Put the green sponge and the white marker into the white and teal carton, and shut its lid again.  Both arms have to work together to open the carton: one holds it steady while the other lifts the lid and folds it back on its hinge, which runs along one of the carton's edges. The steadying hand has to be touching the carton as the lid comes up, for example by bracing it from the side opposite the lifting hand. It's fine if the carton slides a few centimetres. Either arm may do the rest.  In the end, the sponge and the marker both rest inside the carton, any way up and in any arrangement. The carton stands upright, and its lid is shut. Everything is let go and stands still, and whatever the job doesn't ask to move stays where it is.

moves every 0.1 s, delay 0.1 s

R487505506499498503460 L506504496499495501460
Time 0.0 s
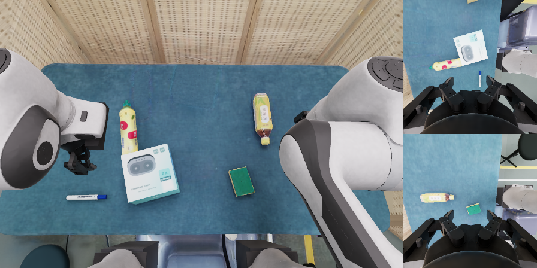C570 R566646290501600498499498400083e565558174 L438643289500600499503499400083e440558172

R474509513498495506460 L511508491498490502460
R473510513498495507460 L512508491497490502460
R466513517496493508460 L516512486496488502460
R463515521495492510460 L518515483496486502460
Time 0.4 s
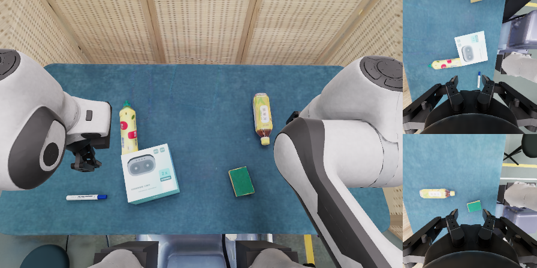C570 R560648292496600498502498400055e566557177 L440644289498600497511498401054e441558172

R457517524495491511460 L520517481495484502460
R467514521496493509460 L515515483496487502460
R467515522495493509462 L515514482496487502464
R465515523495493510471 L515514482496485502473
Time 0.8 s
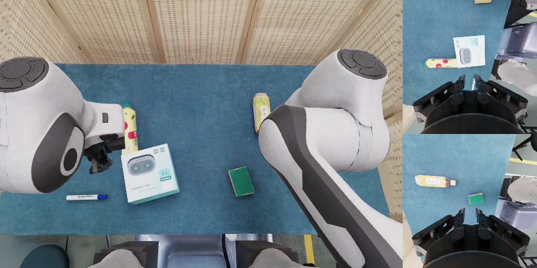C570 R549652297487599494510495401016e567553187 L446648285497600493525494403013e442558172

R459516525495492511480 L518516480495483503483
R468513521496493509489 L513513483496487503492
R467514522496493509500 L514514482496487503500
R464515523495492510500 L514514482496485502500
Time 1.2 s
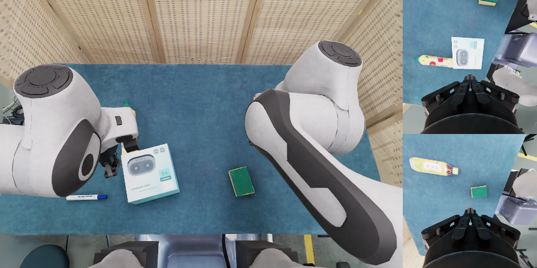C570 R540655301481598490516493402001e567551196 L450650282495599490536493407001e444559172

R459516525495492511500 L516516480495483503500
R468514521496493508500 L512513483496487502499
R466516523496493508499 L513514483496486503499
R464517524496493509499 L514514483496485502499
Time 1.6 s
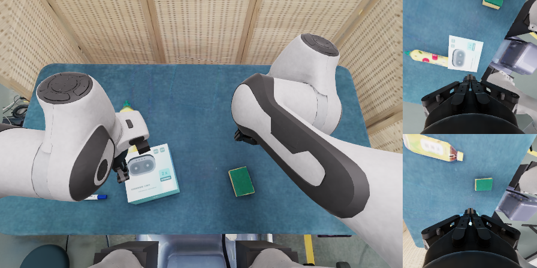C570 R530658305474595485523491403001e565550206 L454653279495599487548491413001e445559172

R458518526496492511499 L517516481495483503499
R467515522496493509499 L513514484496487502499
R466517523496493509499 L513515484495486503499
R464517524496492510499 L514515483495485503499
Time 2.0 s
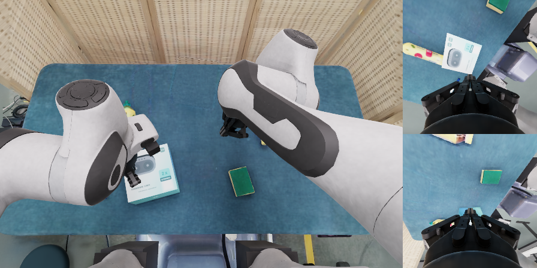C570 R520662310467592481530491405001e563551217 L459656275495598483559490420001e446559172

R458518525495492511499 L517517481494483503499
R467515520496493508499 L513514484495487502499
R465516520495493508499 L513515484495486502499
R462516521495492510499 L514515484495485503499
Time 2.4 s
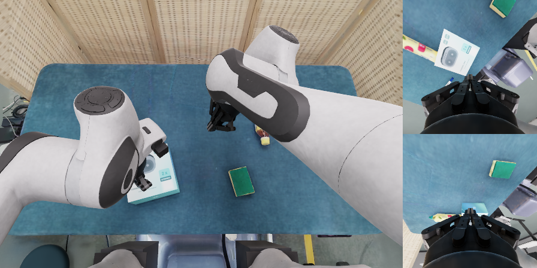C570 R511666316461589477536492407001e559553227 L463659272495598480569489429001e448559172

R456516522494491511499 L517517482495483503499
R465514518495492509499 L513514485495487503499
R463515519494492509499 L513515484495487503499
R460516520494491510499 L514515483495485503499
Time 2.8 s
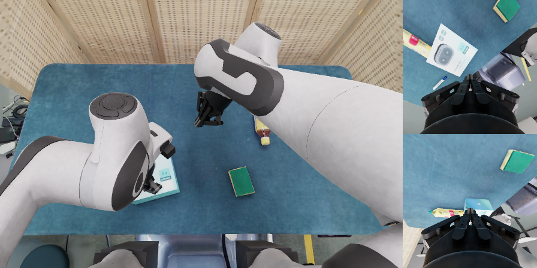C570 R501669320456585472543493410001e556556237 L468662269495597476578489439001e449558173

R455516522494490512499 L517517481494483503499
R464514518495492510499 L513514484495487502499
R463519515494492510499 L514514484495486502499
R462523512494491511499 L515515483495485503499
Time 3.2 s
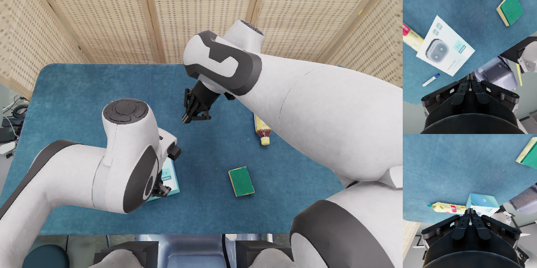C570 R490673325451580466550494413001e552561247 L472665265497596472586488450001e450558174

R459525511494490513499 L517517481494483503499
R460532504493489514499 L519519480494481504499
R463537497493489514499 L521520479493480504499
R471535493494491513499 L518519481494482504499
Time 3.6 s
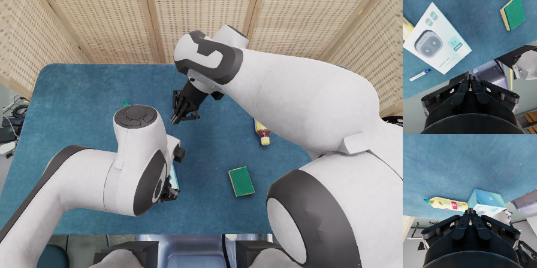C570 R480680325447573458558496419001e549568256 L478669261499595468593489466001e451557176

R475536488494491513499 L516521485494482504499
R477536485494491513499 L515523488495481504499
R480531485494492512499 L512523491495482503499e511496516
R485521491495495509499 L510528495495479503499
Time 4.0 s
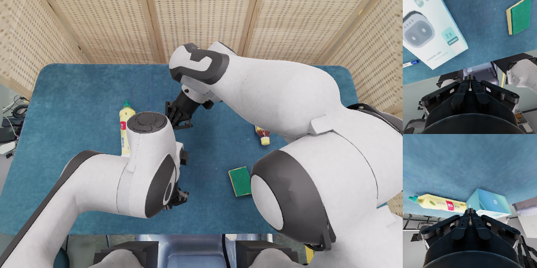C570 R474692319444566450565498424001e546575263 L483674257503593463599491485001e453556180

R490511497497497507499 L507533498494477504499
R493502502498498505499 L503536503494476504499
R495498503498499504499 L501536505494478504499
R495497502498499504499 L501534506494480503499
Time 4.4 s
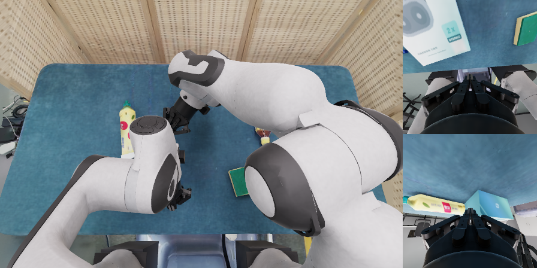C570 R472694319443565449566499425001e546577266 L484681258506592461600495504001e455555186

R496499501498499504499 L502525503495486502499
R497501501498499503499 L502521502495488502499
R498503501 L503518502496490501499
R498503500 L503516504497491501499
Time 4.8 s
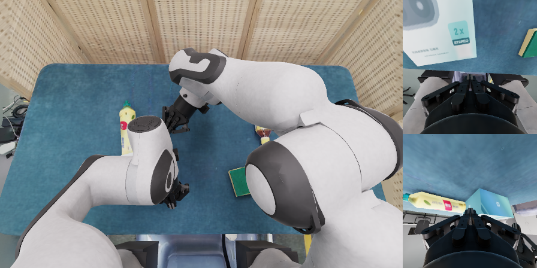C570 R472693319442562447567500426001e546578267 L483687259509590458599498517001e455553196

R498502500 L504515504497491501499
L504514504497492501499
L504513504497492501499
R501498500 L504513504498492501499
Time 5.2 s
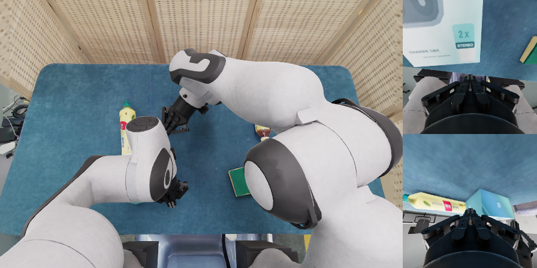C570 R471694319441561447567500426001e546579268 L482690260512590457597499525001e455552202

R501498500 L504511503498493501499
R501499499 L504508502498495500499
R502499499 L505505501499497500499
R502499499 L505504501
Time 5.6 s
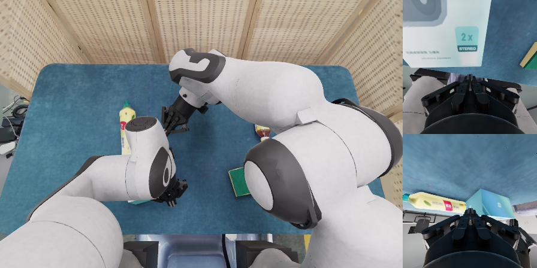C570 R471694319441561447567500426001e546579268 L482692261513589457596500528001e454552205

R502499499 L504503501
R502499499 L504503501
R502499499 L504503500
R501499499 L503502500
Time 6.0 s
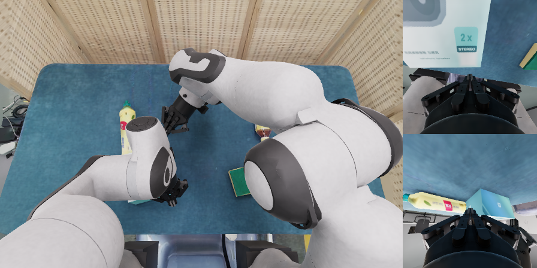C570 R471694319441561447567500426001e546579268 L483692261513589457596500529001e454552205

R501499499 L502501500
R501499499
R501499499
R501499499
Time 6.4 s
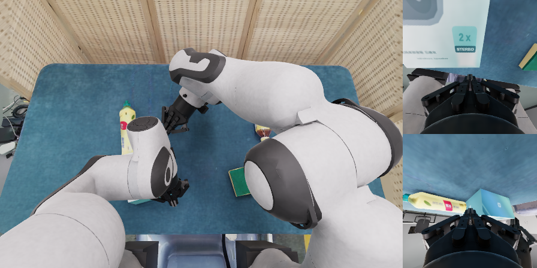C570 R471694319441561447567500426001e546579268 L484693261514589457596500530001e454552206

R501499498
R501500498
R501500498
R501501498
R501501498
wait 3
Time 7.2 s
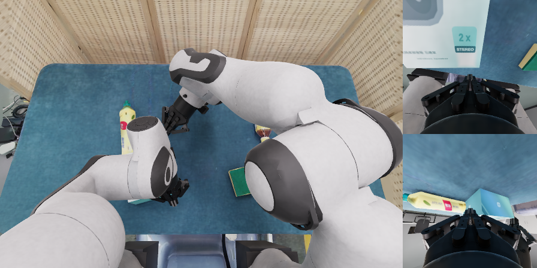C570 R471694319442561447567500426001e546578267 L484693261514589457596500530001e454552207

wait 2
R498500496 L499503501
R495499490 L499506502
R492498483 L499510504
R489497478 L498514504
R490498482 L496513509
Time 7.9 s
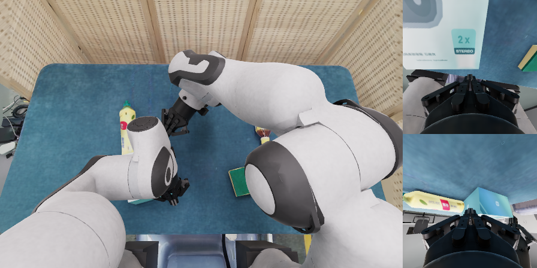C570 R470693314443561445568499427001e546577265 L484694262514590458595499530001e454552209

R493499487 L494510513
R496500492 L492506517
R498501493 L493504520
R499502492 L493503520
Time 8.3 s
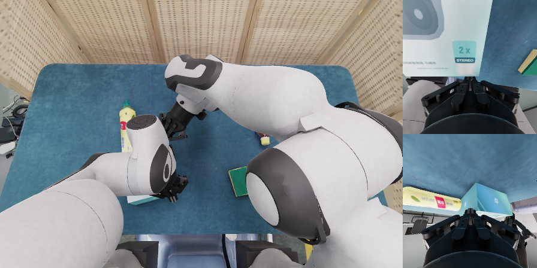C570 R470692312443561446568499427001e545575264 L483696265514590458595499530001e453552213

R499503489 L493503520
R499503488 L493503519
R499503488 L494503519
R499505488 L494501519
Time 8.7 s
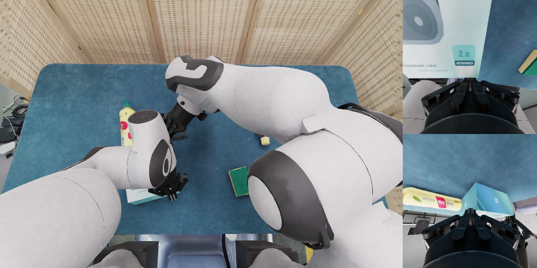C570 R470692312442562448566499425001e546574263 L482695266513588455596500529001e452552216

R499507488 L494500519
R499507488 L493497519
R499507488 L493493519
R499507488 L493488520
R499507488 L493484520
R499507488 L492478519
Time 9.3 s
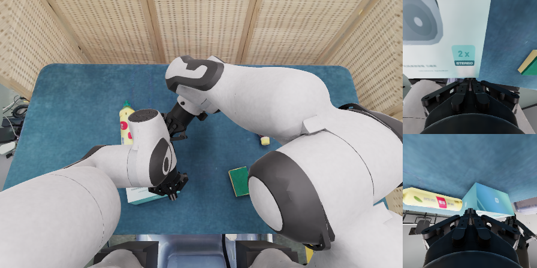C570 R470692312441562448566499425001e546574263 L483695266514588454596500529001e452552216

R499507488 L491475519
R499507488 L491477518503499501499
R499507488 L491478518505499501499
R499507488 L491480518506499502499
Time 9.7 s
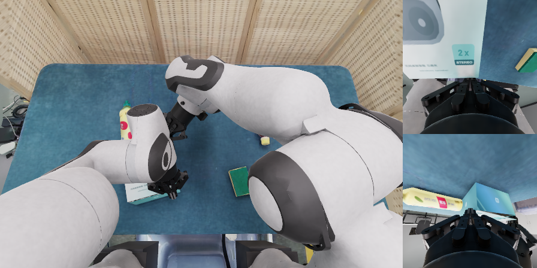C570 R470692312441562449566500425001e546574262 L483690267513587453596501529001e453551213

R499507489 L491481517506499501499
R499507489 L491481517507499501499
R499507489499497501499 L492481516507498501499
R499507489499497501499 L492481516507499501499
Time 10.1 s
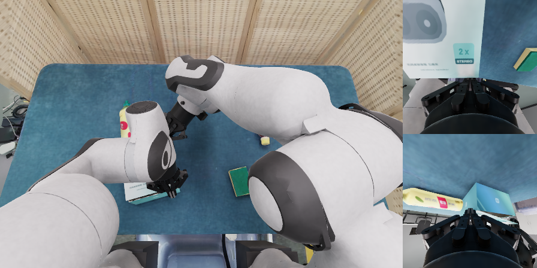C570 R470692312441563449565500424001e546574262 L483687267513588455596501529001e454552209

R499507489499497501499 L492485515507499501499
R499507489499497501499 L492488514506499501499
R499507489499497501499 L493491513505499500499
R499507489499497501499 L493493513504498500499
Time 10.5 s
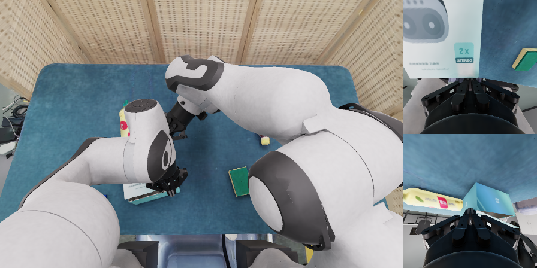C570 R470692312441563449565500424001e546574262 L482685268512589457596501528001e455552205

R499508489499497501499 L493494512504498500499
R499508489499497501499 L493494512504498500499
R499508489499497501499 L493495512504499500499
R499508489499497501499 L493495512504499500499
R498507490499497501499 L492483515507499501499
R498507492499497501499 L491471517509499501499
R498509493499497501499 L490459522512499502499
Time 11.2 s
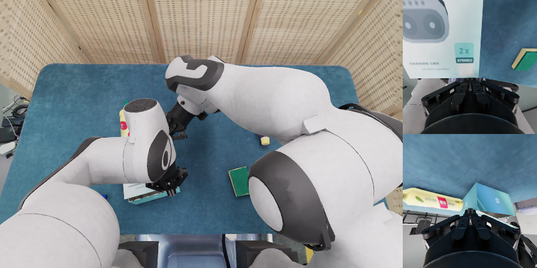C570 R470692313441563449565500424001e546574262 L482682269512590458596501529001e456552201

R497511493499497501499 L489450527514499503499
R498512493499497501499 L486449534515499504499
R498514492499497501499 L484452538515499504499
R498514492499497501499 L484465531511500504499
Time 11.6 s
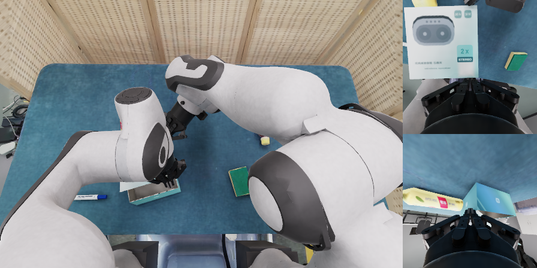C570 R470692313441563449565500424001e546574262 L481671275511594468595499530001e457554193

R498516492499497501499 L482471533509500504499
R498517492499497501499 L480474535508500504499
R498518492499497501499 L482480531506500503499
R498518492499497501499 L480481537507500504499
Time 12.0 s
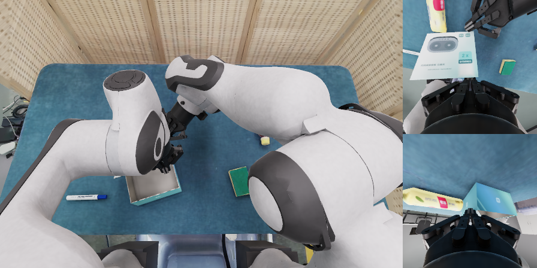C570 R470692312441562449565500424001e546574263 L478662286508597479595499530001e459555189

R498517492499497501499 L479484540507500504499
R498516492499497501499 L481488535506500503499
R498516492499497501499 L482491538505501503499
R498516492499497501499 L482493542506501503499
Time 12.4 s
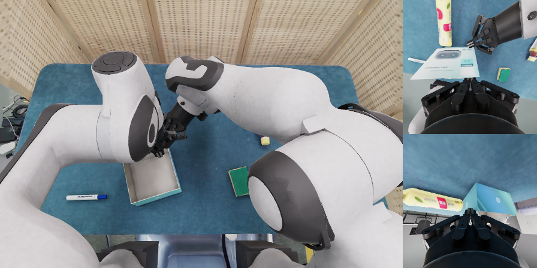C570 R470693312441562448566500425001e546574263 L475658294506599486595499531001e459554191

R499515493 L485496535504501503499
R499513494 L485499533505501503499
R499510496 L486502532506501504499
R499506499 L487503531508501504499
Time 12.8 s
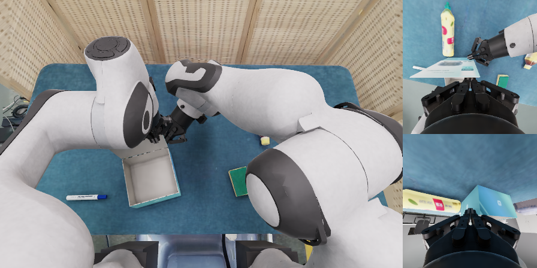C570 R470696309442561446567498426001e545576264 L471657305504600494595498530001e458553196

R499501503 L488503528508501505499
R500498505 L491503519506500504499
R500497506 L493502512503500504499
R508489517 L498503493500495503499
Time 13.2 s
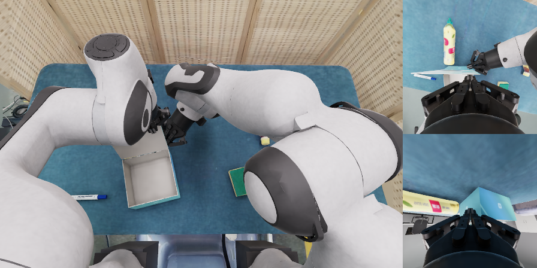C570 R470697309442561446568499427001e545576265 L470657310502600500595498530001e458553198

R516482526 L501504478498490503499
R515482524 L501503477498491503499
R523477518502498500499 L498503464497487503499
R528475510503494498499 L495502454496483503499
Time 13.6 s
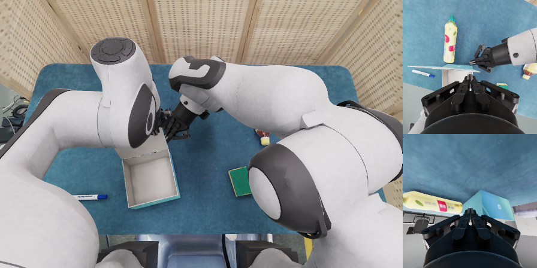C570 R475694316443563448568502427001e547575265 L472658306501600497592500540001e459554195

R525477504503494498499 L493501458497485503499
R526476495505491498499 L479500460497484503499
R527477487508488497499 L468499462497483503499
R526480482508488497499 L465499466497484502499
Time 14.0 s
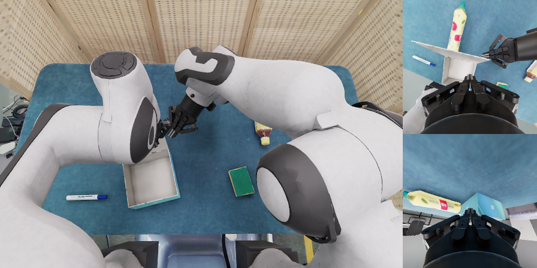C570 R481690318449569448575505434001e549572262 L468659296500600493584504554001e462556188

R528481477508487497499 L459499468497483502499
R530481474509487497499 L455499468497482501499
R530482475509488496499 L457499470497483501499
R531482474510488496499 L455498469497482501499
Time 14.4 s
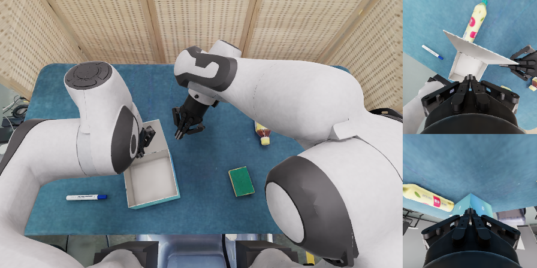C570 R487686314457574448582508444001e551568257 L458659290500600490575506566001e464558182

R532482474511487496499 L455498468497482501499
R530484476511488496499 L458498469497483502499
R530486476512488496499 L456499468497483502499
R531487476512488496499 L455499467496482503499
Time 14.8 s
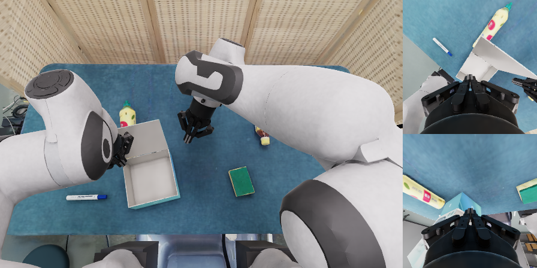C570 R496682309468581452590511458001e553562248 L446659283503599488561508579001e467561179

R530489476512489496499 L456499468496483503499
R531490475512488496540 L455499467496483503499
R532491475512487497540 L454499467495483502499
R530492476511488497540 L458499468495484502499
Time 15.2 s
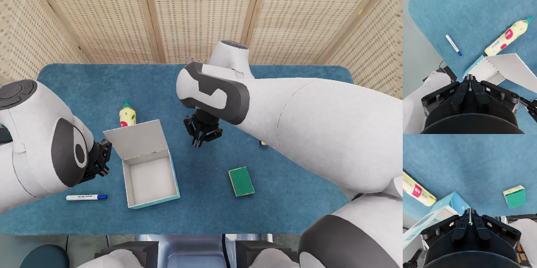C570 R503681305476587457595511470012e554558240 L435659277504599485548511587001e470562178

R533494474512488497540 L457505469495482502540
R536495473514486496540 L457510471495480502540
R530496475512489497540 L465510475495484502540
R531497473512488497540 L468519480495484502540
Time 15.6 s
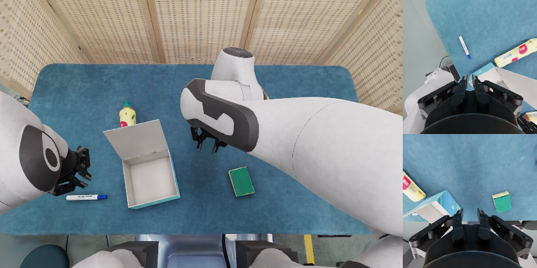C570 R513680300486593466599510486050e557554229 L423661270507598482529515595026e473562181

R533498472513487497539 L469528485494482502531
R529499476511489497531 L475527489495485502522
R530500475511489498522 L477535493494485501514
R530500475511489498514 L478541497494485501505
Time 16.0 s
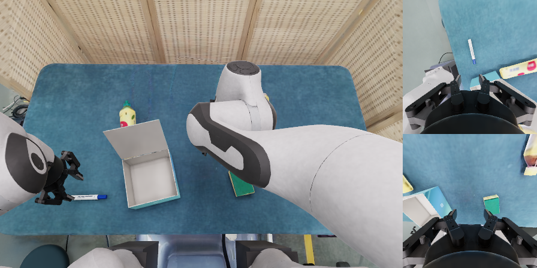C570 R520681297492596473600508499079e559552221 L416666268509598481514517597053e472560187

R529501476511489498506 L480542499494485501500
R530502475511489497500 L480546498494487500500
R531502475512488497500 L480548497495489500500
R530503476512489498500 L480547496495491500500
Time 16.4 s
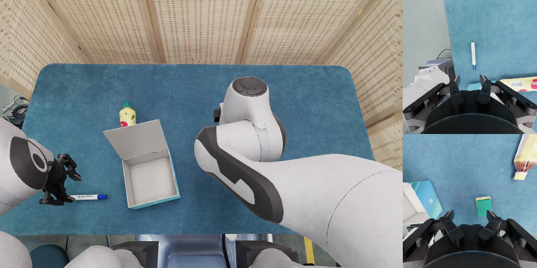C570 R527682292498599483599504512085e561551212 L411678269511597480500520598053e465555198

R530508475509490498500 L479548493496495499500
R530513475506492498500 L479548490497498498500
R529516477504493499500 L480546489498500497500
R523514482502496499500 L485536490498501497500
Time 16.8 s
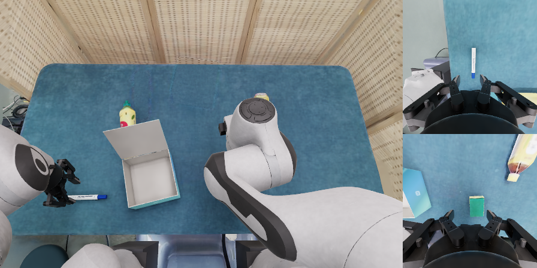C570 R534685287503599490597500523085e563550205 L405690268512597479494521598053e454552209

R520516485500498500500 L491524492498502498500
R517517488498500500500 L495513495
R515518489 L496506497
R514519491497501500500 L496503497
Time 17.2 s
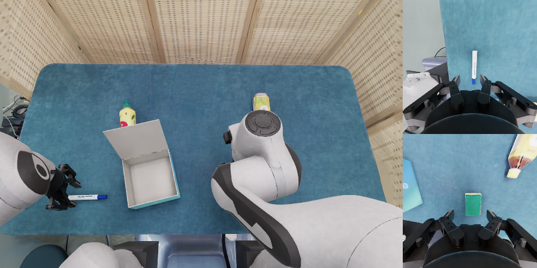C570 R538690284504599490597499526085e563550205 L404696266515597479494522597053e447551214

R512518492497501500500 L496502497
R510516493496502500500 L496502497
R509515494497502500500 L497502498
R509514495497502500500 L497502498
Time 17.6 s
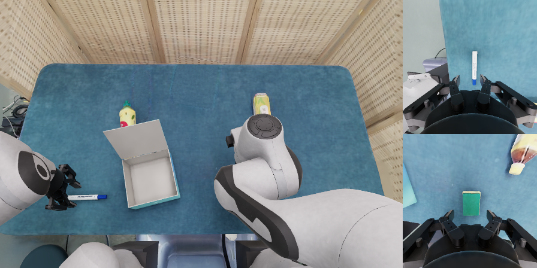C570 R540693283504599488597499526085e562550208 L403696266513597478496523597053e447551215

R509513495497501500500 L498501499
R509512495497501500500
R507510496
R506507497
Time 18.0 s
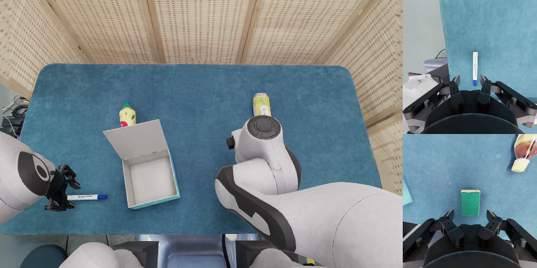C570 R542696282505599486597499526085e562550211 L403696266514596477496523597053e446551215

R505505498
R505503498
R505502499
R505502499
R504502499
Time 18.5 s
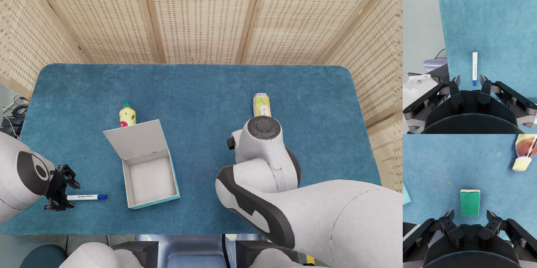C570 R542697282505599485597499525085e562550212 L402696266514597478496523597053e446551215

R503502498
R501502498
hold
hold
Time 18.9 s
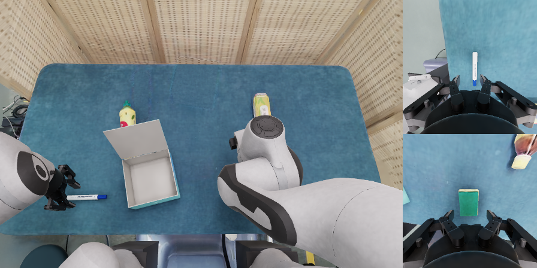C570 R543697282505599484597499525085e562550213 L402696266514597478496523597053e446551215

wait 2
R498507498503499501500 L505508500502500501500
R497514498506498502500 L510515501504500503500
R497524497505498502500 L511526501504500503500
R497531495503499501500 L513535499504499503500
